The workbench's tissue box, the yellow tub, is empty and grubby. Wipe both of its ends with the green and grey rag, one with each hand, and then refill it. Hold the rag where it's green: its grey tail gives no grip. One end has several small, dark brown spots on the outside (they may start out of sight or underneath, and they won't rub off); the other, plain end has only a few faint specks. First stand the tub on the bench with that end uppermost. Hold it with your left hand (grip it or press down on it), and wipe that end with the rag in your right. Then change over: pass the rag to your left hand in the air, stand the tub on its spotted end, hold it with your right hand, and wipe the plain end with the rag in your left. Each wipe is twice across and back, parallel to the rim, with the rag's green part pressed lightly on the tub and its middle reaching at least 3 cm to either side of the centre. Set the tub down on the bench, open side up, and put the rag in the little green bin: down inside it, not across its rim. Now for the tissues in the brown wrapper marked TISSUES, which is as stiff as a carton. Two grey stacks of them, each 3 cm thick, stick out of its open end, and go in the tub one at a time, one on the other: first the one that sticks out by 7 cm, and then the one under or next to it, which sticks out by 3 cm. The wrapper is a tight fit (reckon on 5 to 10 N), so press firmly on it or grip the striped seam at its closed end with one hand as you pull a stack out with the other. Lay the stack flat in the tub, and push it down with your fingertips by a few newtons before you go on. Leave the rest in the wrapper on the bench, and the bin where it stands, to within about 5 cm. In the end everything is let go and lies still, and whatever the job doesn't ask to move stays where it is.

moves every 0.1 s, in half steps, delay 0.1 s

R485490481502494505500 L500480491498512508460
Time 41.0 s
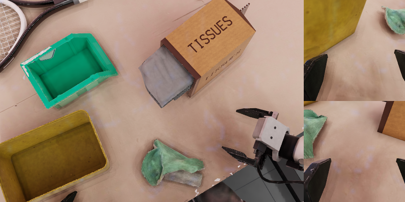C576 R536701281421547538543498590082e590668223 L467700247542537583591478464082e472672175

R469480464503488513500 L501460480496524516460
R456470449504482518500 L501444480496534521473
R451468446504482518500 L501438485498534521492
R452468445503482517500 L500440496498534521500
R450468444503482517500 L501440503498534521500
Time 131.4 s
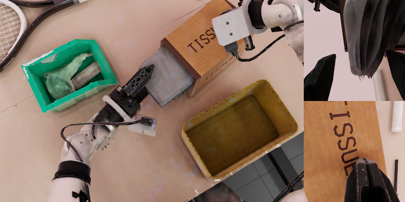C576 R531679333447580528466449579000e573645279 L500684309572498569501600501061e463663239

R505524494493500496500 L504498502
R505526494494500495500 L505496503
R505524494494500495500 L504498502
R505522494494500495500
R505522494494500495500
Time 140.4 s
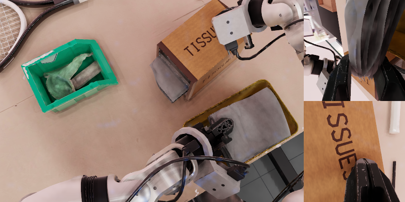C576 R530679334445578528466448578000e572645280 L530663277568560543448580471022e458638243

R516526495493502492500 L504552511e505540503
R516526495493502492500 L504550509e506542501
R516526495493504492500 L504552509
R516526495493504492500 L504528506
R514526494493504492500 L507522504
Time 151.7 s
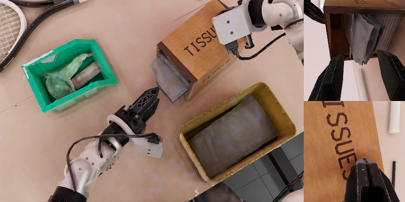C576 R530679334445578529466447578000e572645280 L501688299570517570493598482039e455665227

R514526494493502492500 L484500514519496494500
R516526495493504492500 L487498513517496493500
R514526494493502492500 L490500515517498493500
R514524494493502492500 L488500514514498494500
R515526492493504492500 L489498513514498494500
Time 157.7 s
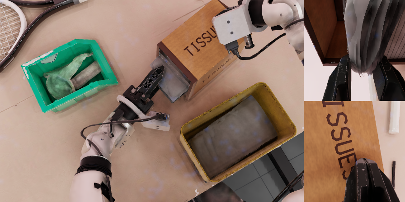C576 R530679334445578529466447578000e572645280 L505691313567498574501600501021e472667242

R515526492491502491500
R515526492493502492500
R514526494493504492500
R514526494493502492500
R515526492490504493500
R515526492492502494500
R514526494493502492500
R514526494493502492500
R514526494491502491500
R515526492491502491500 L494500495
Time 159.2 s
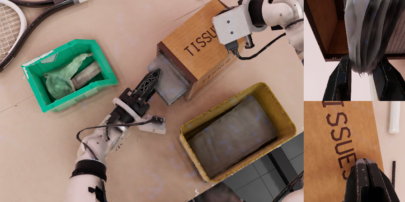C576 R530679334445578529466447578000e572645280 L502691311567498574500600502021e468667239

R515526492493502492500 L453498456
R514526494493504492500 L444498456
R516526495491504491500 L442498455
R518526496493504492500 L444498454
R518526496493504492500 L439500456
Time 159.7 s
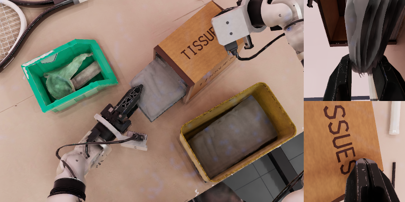C576 R530679334444578528465447578000e572645280 L494691303568499573500600501021e460667232

R518526496493504492500 L443500454
R518524496493504492500 L443500454
R518524496493504492500 L436500453
R518524496492504494500 L437500451
R517524497492504494500 L441500453
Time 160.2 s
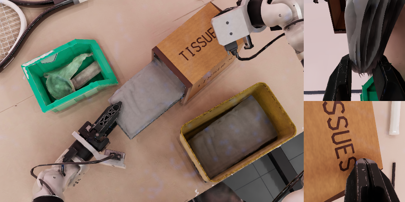C576 R530679333444578528465447578000e572646280 L483691294568499573500600501021e454664225

R517522497492506494500 L452500467
R515522496493506492500 L459500475
R515522496493504492500 L461502476
R515522496495504493500 L460500473
R515522496495502493500 L461500476
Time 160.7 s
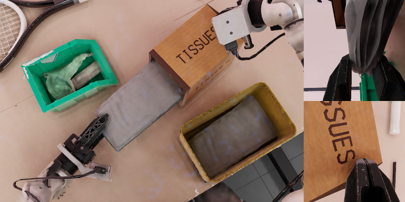C576 R530679334444578528466448578000e572646280 L476691288569498572501600501021e451663222

R515522496495504493500 L465500480
R516522495495504493500 L470498485
R516522495493504492500 L478498487
R514524494493502492500 L484498487
R514524494493502492500 L487496487
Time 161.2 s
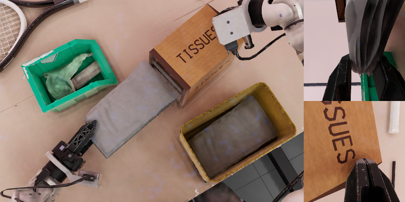C576 R530679334444578529466447578000e572646280 L470690284568498573501600502021e450661220

R514522494492502494500 L487496487
R514522494492502494500 L486496488
R513522493493502492500 L488498492
R511524492493502492500 L492502494
R511524492493502492500 L493502496
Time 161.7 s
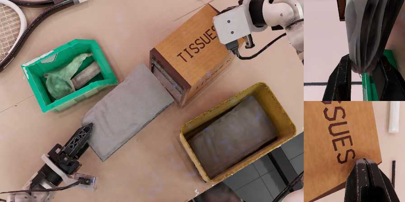C576 R530679334445578529467447578000e572645280 L469689283568498573501600502021e449660219

R513522493492502494500 L493502496
R514522494492502494500 L493502496
R513522493493500492500 L493502496
R513524493493500492500 L496500498
R513524493493500492500
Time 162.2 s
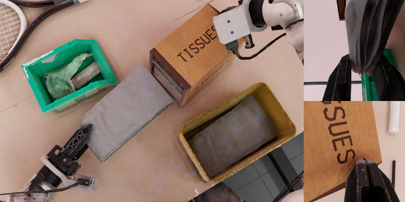C576 R530679334445578529467447578000e572645280 L468689282568498573501600501021e449660218

R513522493493502492500
R513522493493502492500
R511522492493502492500
R513522493493502492500
R513522493493502492500
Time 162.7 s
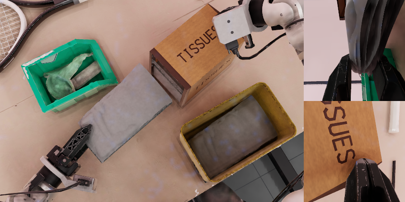C576 R530679334445578529467447578000e572645280 L468689282568498574501600501021e449660218

R514524494493502492500
R513524493493502492500
R515482492493502492500 L512456486507502499490
R519440489493502492500 L525412472513504497490
R536412482496500496500 L550380471515508501490
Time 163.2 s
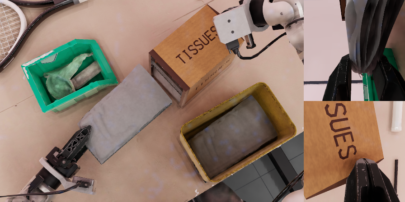C576 R532679333448581526466452581000e572644280 L468686280567498574500600502021e448658216

R539386479 L580378484512514504490
R522420482504496506500 L590408494502516510490
R503454490504496506500 L586436503495514515490
R488480496504496506500 L586452507494512517490
R491482500504496504500 L558468504496508512490
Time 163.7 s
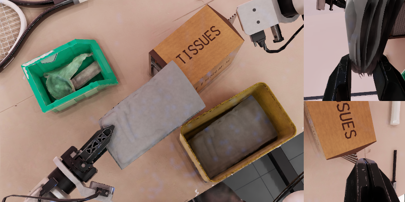C576 R540666330451583525465455582000e576638278 L483667277574502568493600504021e444647207

R493484501504498504500 L556474504493506514490
R493484501504498504500 L563478504488506519490
R495488502504498504500e504484497 L581470504486508520490
R495490502e504484497 L559478503489506513490
L559482498488504514490
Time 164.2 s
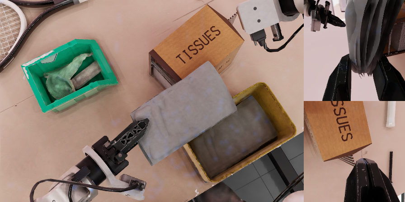C576 R539664330449582526466453581000e576637278 L495661278576516563481598498021e444644210

R498508499 L564484496484502519490
L581476494483504521490e510510561
L554486495487500513490e509512545
L552490495487498513490
L557490497486496520490
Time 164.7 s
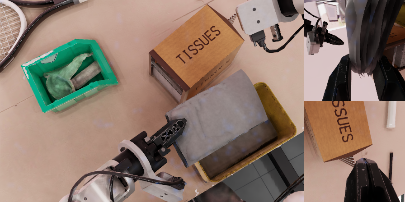C576 R538664330449582526465453581000e576636278 L510658277575534557468594486021e446645221

L580486491483500521490
L560524496483496521490
L543556504486494515490
L524556510492494512490
Re502488496 L514554512501496507490
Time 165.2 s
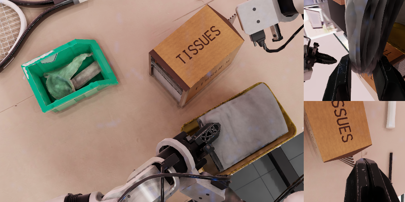C576 R538664330449582526465453581000e576636278 L524660275571549551457587476021e453644236

Re502488496 L506554514504496504490e513538506
R503504499 L507554513505498503490e511542501
R501508498 L508528511508500502490
L507520508508502502490
L507520508506500501490
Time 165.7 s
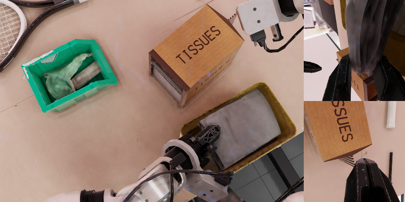C576 R539664330449582526465453581000e576635277 L526672276568553551454585472021e456651238

L508522506
L506518505506502501490
L505514507507502499490
L507512504507502499490
L509510504506502501490
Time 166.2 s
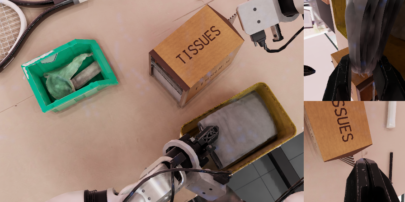C576 R539664330449582526465453581000e576635277 L527678277567553551454584472021e456654237

L507510504
L505510503
L504508502
L504504502
L504502500
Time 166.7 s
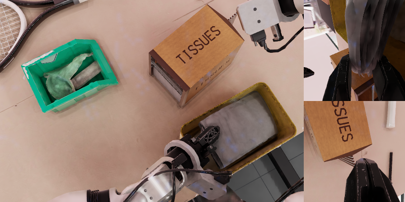C576 R539664330449582526465453581000e576635277 L527679277568552552455585474021e457655238

hold
hold
hold
hold
hold
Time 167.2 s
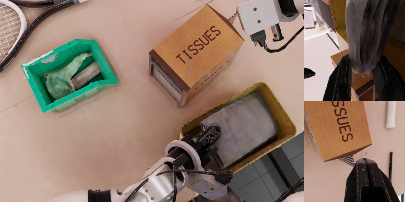C576 R539664330449582526465453581000e576635277 L528679277568552552454585475021e457655238

L500500500496500503524
L498502499495500506524
L498506499487498516519
L497506501485496521500
L497508501480496526500
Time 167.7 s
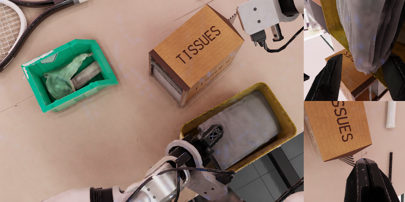C576 R539664330449582526465453581000e576635277 L527681276564558550449581471044e458655239

L492512503479494528500
L493512501479494528500
L490514502479494528500
L490514502479494528500
L492514503479494528500
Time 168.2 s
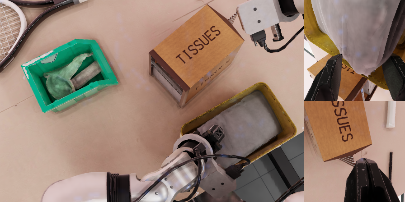C576 R539664330449582526465453581000e576635277 L527684276549578540434563459044e464650246

L480476490487494518500
L469440478494496508500
L476442481
L497468487
L505488498
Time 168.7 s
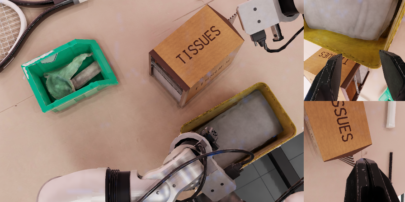C576 R539664330449582526465453581000e576635277 L522679273536587533427549452044e464643247

L503492504
L503492504
L503492504
L503494504
L501496503
hold
